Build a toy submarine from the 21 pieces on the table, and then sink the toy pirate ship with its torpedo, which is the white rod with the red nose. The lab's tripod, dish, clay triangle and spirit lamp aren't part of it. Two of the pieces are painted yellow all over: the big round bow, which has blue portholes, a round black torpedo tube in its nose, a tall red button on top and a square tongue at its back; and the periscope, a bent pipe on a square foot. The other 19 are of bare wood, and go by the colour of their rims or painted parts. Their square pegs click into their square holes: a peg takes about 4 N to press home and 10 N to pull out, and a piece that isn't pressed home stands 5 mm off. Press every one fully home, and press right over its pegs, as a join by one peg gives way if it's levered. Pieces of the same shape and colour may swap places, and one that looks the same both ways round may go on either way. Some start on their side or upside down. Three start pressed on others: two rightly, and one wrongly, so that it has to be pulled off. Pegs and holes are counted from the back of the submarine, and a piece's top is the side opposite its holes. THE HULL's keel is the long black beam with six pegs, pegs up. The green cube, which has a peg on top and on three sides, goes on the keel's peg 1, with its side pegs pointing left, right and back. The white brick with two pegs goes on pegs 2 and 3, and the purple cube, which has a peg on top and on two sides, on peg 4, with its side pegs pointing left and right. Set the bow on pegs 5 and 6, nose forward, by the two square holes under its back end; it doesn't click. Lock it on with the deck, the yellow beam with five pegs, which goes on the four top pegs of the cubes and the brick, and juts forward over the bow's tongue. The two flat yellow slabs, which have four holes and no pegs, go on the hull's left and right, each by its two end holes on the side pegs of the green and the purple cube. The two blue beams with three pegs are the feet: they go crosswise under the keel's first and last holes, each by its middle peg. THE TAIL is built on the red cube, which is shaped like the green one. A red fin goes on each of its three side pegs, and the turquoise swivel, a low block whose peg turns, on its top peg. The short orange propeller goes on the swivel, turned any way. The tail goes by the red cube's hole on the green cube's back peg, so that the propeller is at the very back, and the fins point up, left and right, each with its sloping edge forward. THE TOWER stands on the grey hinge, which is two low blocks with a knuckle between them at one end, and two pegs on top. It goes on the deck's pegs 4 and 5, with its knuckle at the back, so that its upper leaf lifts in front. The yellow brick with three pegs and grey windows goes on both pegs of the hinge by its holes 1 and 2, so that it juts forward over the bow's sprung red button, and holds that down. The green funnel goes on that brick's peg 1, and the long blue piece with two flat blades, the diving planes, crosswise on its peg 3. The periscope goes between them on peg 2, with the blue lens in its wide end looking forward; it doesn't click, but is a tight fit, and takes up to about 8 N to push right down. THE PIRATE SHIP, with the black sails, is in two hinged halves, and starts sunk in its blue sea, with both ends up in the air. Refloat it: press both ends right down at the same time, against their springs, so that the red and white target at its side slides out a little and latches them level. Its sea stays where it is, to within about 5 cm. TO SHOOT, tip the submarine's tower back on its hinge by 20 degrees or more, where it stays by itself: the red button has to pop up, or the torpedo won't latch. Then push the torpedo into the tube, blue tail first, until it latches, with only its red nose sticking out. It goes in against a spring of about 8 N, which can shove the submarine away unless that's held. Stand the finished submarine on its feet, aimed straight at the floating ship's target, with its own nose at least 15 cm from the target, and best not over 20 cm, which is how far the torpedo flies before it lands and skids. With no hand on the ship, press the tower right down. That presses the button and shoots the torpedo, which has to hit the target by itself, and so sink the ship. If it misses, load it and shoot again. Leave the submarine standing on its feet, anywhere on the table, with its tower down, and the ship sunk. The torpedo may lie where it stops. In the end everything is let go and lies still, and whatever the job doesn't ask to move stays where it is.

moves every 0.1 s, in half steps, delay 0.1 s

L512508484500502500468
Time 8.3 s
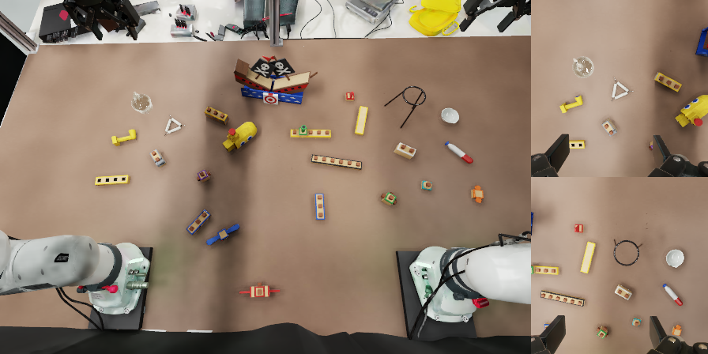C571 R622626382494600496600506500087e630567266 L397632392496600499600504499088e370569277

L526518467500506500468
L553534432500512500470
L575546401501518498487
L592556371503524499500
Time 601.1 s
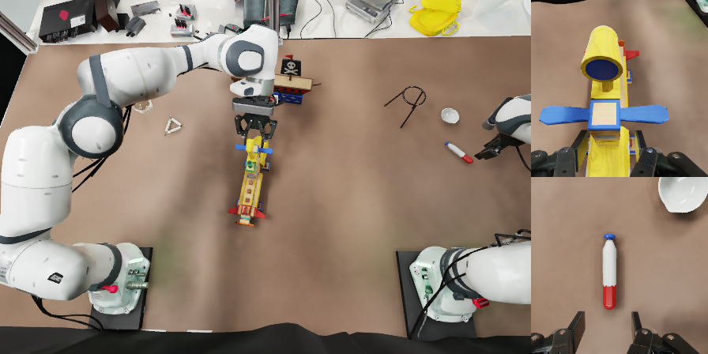C571 R681718342500600500574500568052e639569271 L480704346486575435402498520054e399620321

L510510485501494498500
L510506488
L512506489499494497500
L514502493500494496500
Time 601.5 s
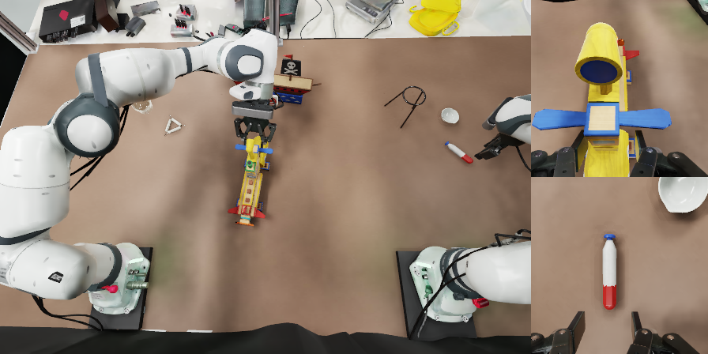C571 R681718342500600500574500568052e639569271 L480706344485575436402498519054e398619321

L515500495500494496500
L514498497500494496500
L514496497500496496500
L517496496500496496460
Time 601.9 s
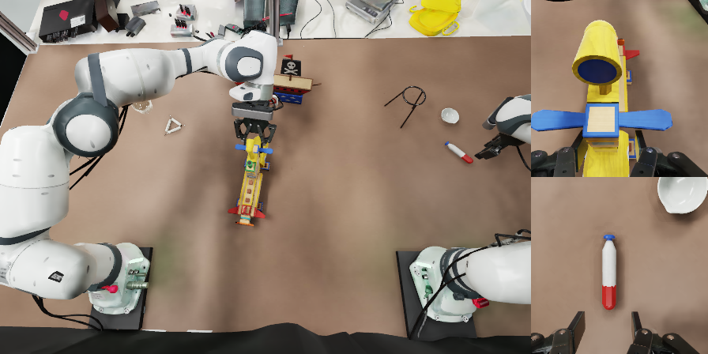C571 R681718342500600501574500568052e639569271 L480707343486575436402498519054e398619321

L512498496499496497460
L508498498501496498460
L503500499500498500465
L503500499500498500468
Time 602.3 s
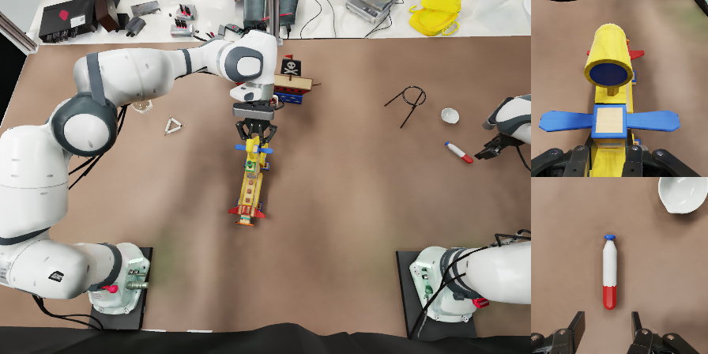C571 R680718342500600501574500568052e639569270 L481706343488576436402499518032e397618321

L503502499500500500468
L503502499500500500468
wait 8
L501496498507500500490
L499490497515500498490
L498486496521500497490
L496482495525502497490
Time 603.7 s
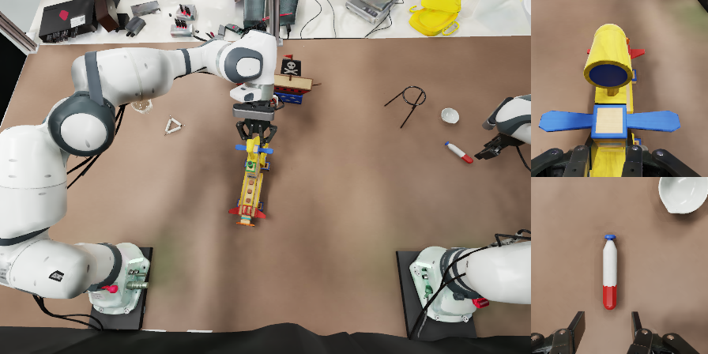C571 R680718342500600501574500568052e639569270 L482706343489577437401499517032e396616321

L490480496528502497490
L486478496528504497490
L484478495530504498490
L483480496530504498490
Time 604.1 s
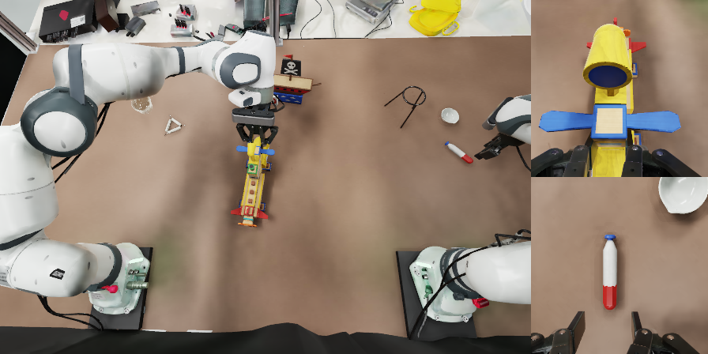C571 R680718342500600501574500568052e639569270 L483704342491584446401500516032e393607318

L483480496530504498490
L483480494529504499490
L483480494527504498490
L483482494527504498490
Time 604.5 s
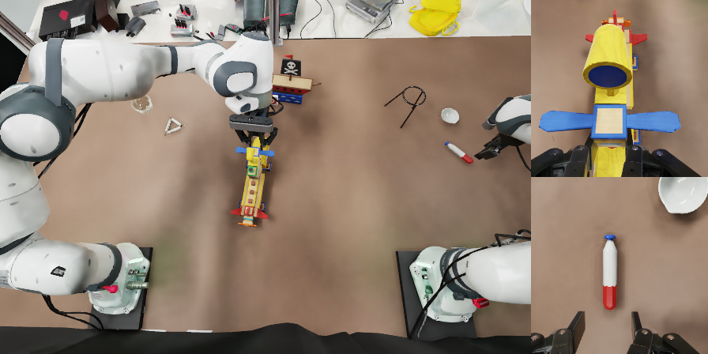C571 R680718342500600500574500568052e639569270 L483702341493590457401500516032e389598313

L483482494527504498490
L484482492529504499490
L483484494522504500490
L483488496516504501490
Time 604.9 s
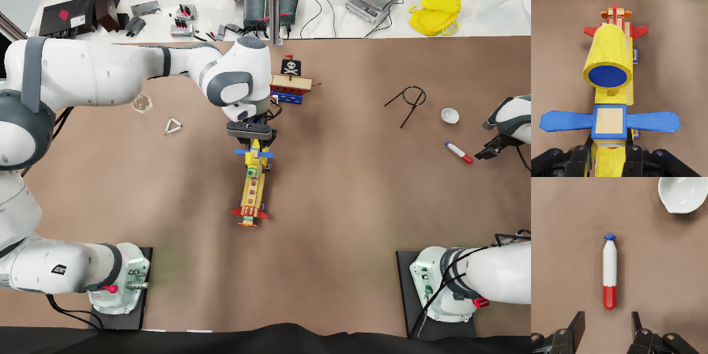C571 R680718342500600500574500568052e639569270 L482700339495595468401500516032e387591308

L484490499509504501490
L485492505505504503490
L487492506505504503490
L487490506503504502490
